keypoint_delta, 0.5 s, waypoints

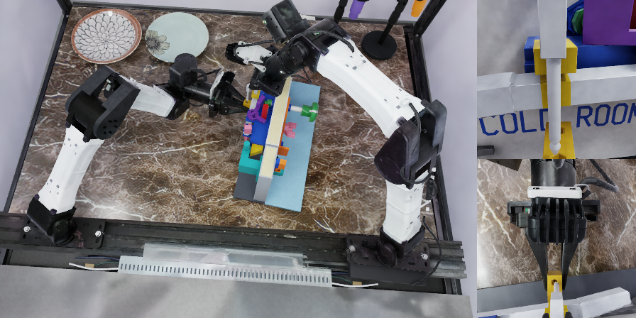R 52 729 499, -47 87 17, 33 0 95, 7. L 38 835 501, 95 2 -33, -33 -1 -95, 16. Camera 926, 2 92 39, 100 -2 0

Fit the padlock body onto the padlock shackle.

R499500499504500509499500495 L500497501505499517495498487
